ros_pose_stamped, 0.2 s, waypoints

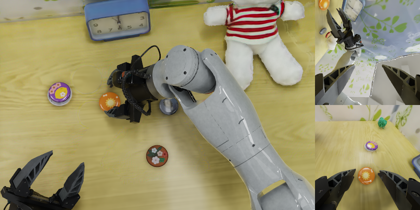R 428 36 36, 9 70 -71, 99 -13 0, 62. L 258 122 190, 66 -65 37, 21 63 75, 69. Camera 97 -34 1047, 29 -3 -96, -11 -99 0
right_pose: {position: {x: 0.4279, y: 0.0365, z: 0.0357}, orientation: {x: -0.694, y: -0.610, z: -0.288, w: 0.251}}
right_gripper: {position: 0.0624}
left_pose: {position: {x: 0.2584, y: 0.1222, z: 0.1905}, orientation: {x: 0.425, y: 0.369, z: 0.064, w: 0.824}}
left_gripper: {position: 0.0694}

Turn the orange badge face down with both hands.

right_pose: {position: {x: 0.4259, y: 0.0367, z: 0.0117}, orientation: {x: -0.695, y: -0.609, z: -0.289, w: 0.251}}
right_gripper: {position: 0.0623}
left_pose: {position: {x: 0.2593, y: 0.1220, z: 0.1905}, orientation: {x: 0.427, y: 0.368, z: 0.067, w: 0.823}}
left_gripper: {position: 0.0689}
